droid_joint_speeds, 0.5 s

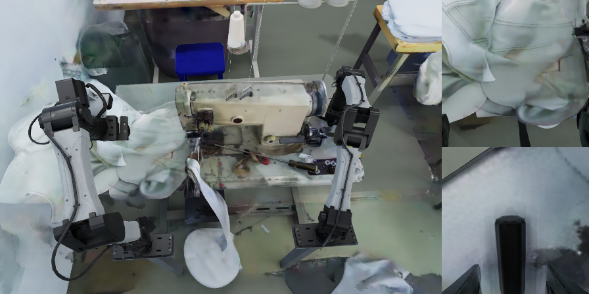R joints -16 149 136 -78 4 104, 470 -462 20, -4 -7 -100, -87 50 0, 49. L joints 13 77 98 -84 7 12, 274 351 307, 46 -2 -89, -2 -100 1, 98. Camera -191 34 963, 51 -1 -86, -6 -100 -2

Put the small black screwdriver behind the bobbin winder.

[0.00, 0.06, 0.43, -0.38, 0.00, -0.07, 0.49, 0.00, 0.00, 0.00, 0.00, 0.00, 0.00, 0.00]
